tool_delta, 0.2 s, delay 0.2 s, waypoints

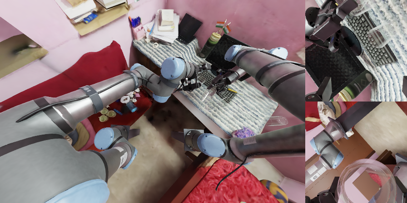R 383 552 242, -77 37 -52, 59 72 -36, 67. L 265 446 323, 68 63 38, -71 70 9, 87. Camera 754, -2 95 30, 100 2 0

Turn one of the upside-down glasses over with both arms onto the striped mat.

R500500501500500500460 L642501529513510539501
